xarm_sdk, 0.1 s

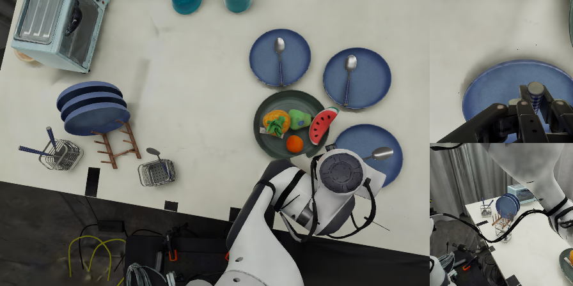R 442 -446 121, 5 -28 -96, 97 26 -2, 15. Camera 421 -205 926, 13 15 -98, -2 -99 -15
arm.set_servo_cartesian([442.3, -446.3, 121.1, -178.7, 16.4, 105.5])
arm.set_gripper_position(143)

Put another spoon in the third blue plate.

arm.set_servo_cartesian([457.0, -472.7, 90.6, -179.7, 18.6, 104.6])
arm.set_gripper_position(1)
